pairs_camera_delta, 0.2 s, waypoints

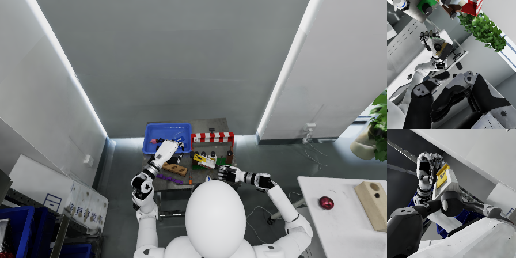R 114 194 1015, -91 -36 -23, -27 8 96, 28, tips -5 111 212, -5 156 204, -15 117 145, -33 120 143, -51 125 142. L -46 109 924, 91 17 37, 20 -98 -5, 5, tips 85 111 174, 85 149 178, 74 120 126, 90 121 117, 107 125 111. Camera 1117, 0 -63 -78

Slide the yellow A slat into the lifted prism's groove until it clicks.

R: position x=+0 y=+0 z=+0 rotation rx=+0.0 ry=-0.1 rz=+0.0 grip=-28 thumb thumb_x=+0 thumb_y=+0 thumb_z=+0 index index_x=+0 index_y=+0 index_z=+0 | L: position x=+13 y=+4 z=+22 rotation rx=-8.6 ry=+9.1 rz=+2.4 grip=-1
